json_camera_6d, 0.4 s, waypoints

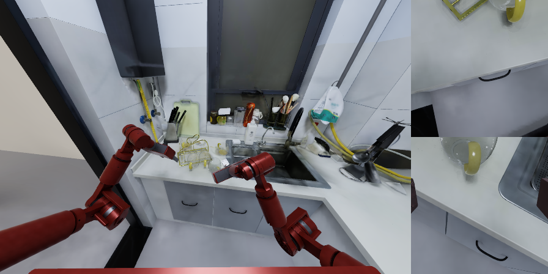R 104 186 636, -5 27 96, 93 -35 15, 80. L -212 124 681, 21 48 85, 92 19 -33, 94. Base. Camera 843, 0 -86 -50
{"right": {"position": [0.104, 0.186, 0.636], "rotation": [-0.372, -0.898, 0.234, 0.927, -0.345, 0.148], "gripper": 0.080}, "left": {"position": [-0.212, 0.124, 0.681], "rotation": [0.321, -0.856, 0.405, 0.923, 0.189, -0.334], "gripper": 0.094}, "base": [0.000, 0.000, 0.000]}

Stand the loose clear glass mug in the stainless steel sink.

{"right": {"position": [0.104, 0.185, 0.635], "rotation": [-0.371, -0.900, 0.231, 0.927, -0.342, 0.154], "gripper": 0.079}, "left": {"position": [-0.212, 0.124, 0.682], "rotation": [0.316, -0.859, 0.402, 0.927, 0.190, -0.323], "gripper": 0.094}, "base": [0.020, -0.002, 0.008]}
